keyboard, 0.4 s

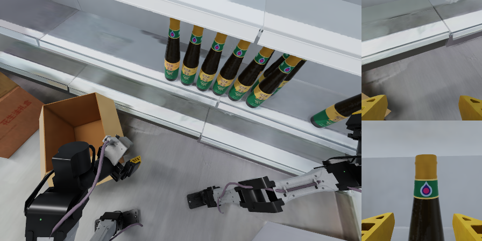R 630 308 215, 30 -33 89, 95 1 -31, 54. L -121 511 134, 52 58 62, 77 -1 -64, 65. Camera 905, 10 88 46, 99 -11 0

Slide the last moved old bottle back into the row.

-
